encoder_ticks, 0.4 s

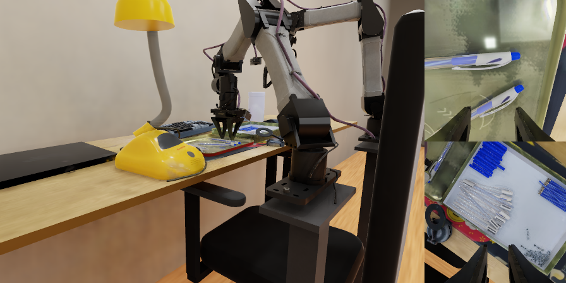R joints 21 98 92 -63 -6 -14, 361 -153 203, 30 22 -93, 59 -81 0, 17. L joints -32 128 101 -64 -1 61, 363 90 35, -1 3 -100, -100 5 1, 37. Camera -182 794 198, 64 -74 -20, -76 -66 0
2290,3158,3096,1332,1985,1893,17,1689,3509,3199,1321,2037,2742,37

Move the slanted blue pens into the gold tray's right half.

2324,3136,3076,1332,2042,2049,18,1715,3473,3174,1354,2032,2059,42
